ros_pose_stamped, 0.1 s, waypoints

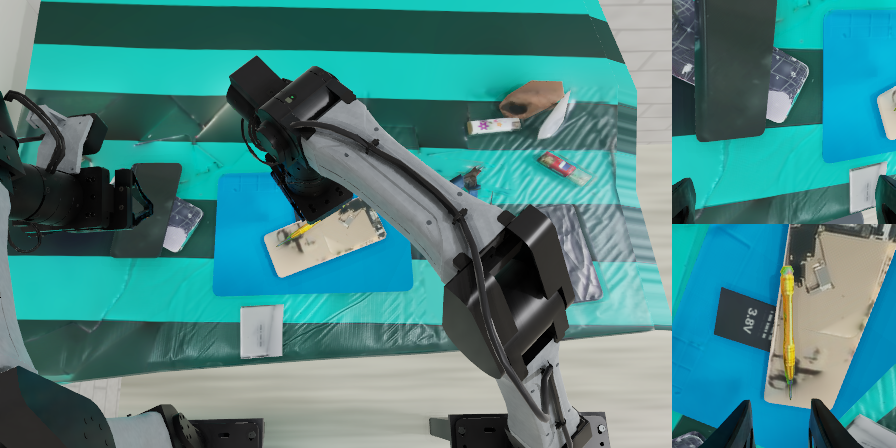R 317 57 107, 2 3 -100, -84 -53 -3, 28. L 287 297 162, 19 -25 -95, -3 -97 25, 88. Camera 53 27 814, 31 -1 -95, -2 -100 0
right_pose: {position: {x: 0.3173, y: 0.0571, z: 0.1070}, orientation: {x: -0.876, y: 0.482, z: -0.001, w: 0.017}}
right_gripper: {position: 0.0283}
left_pose: {position: {x: 0.2872, y: 0.2970, z: 0.1623}, orientation: {x: 0.987, y: -0.001, z: 0.098, w: 0.127}}
left_gripper: {position: 0.0878}

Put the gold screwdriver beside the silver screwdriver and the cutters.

right_pose: {position: {x: 0.3132, y: 0.0591, z: 0.0868}, orientation: {x: -0.876, y: 0.482, z: -0.003, w: -0.005}}
right_gripper: {position: 0.0288}
left_pose: {position: {x: 0.2876, y: 0.2944, z: 0.1689}, orientation: {x: 0.987, y: -0.006, z: 0.097, w: 0.129}}
